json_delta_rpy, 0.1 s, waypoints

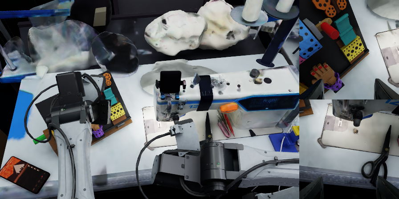R 162 -18 201, 68 -1 -74, 12 -98 13, 60. L 327 207 205, 61 -19 -77, -24 -97 5, 54. Camera -95 109 820, 58 -7 -81, -13 -99 0

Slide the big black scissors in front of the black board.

{"right": {"position": {"x": -7.3, "y": -60.2, "z": -5.6}, "rotation": {"roll": -6.4, "pitch": 5.3, "yaw": -6.4}}, "left": {"position": {"x": -4.8, "y": -29.7, "z": -5.7}, "rotation": {"roll": -2.7, "pitch": -5.9, "yaw": 4.0}}}
